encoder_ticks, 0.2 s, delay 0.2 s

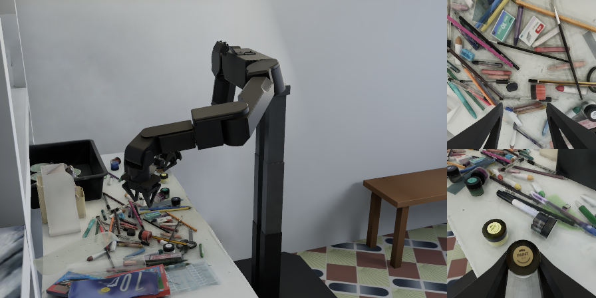R joints -1 20 31 -109 -20 14 39, 461 -16 35, 56 66 -49, 76 -65 0, 32. L joints 74 -52 -82 64 -75 -50 78, 610 435 122, -5 -21 -98, -66 74 -12, 51. Torso joints 20. Base. Camera 833 1853 806, -30 -89 -34, -95 32 0
2035,2271,2404,808,1826,2209,2488,32,2889,1452,1118,2772,1193,1482,2940,51,20,0,0,2048

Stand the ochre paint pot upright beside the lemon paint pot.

2040,2264,2415,837,1837,2215,2466,21,2895,1506,1076,2625,1177,1520,2963,52,20,0,0,2048
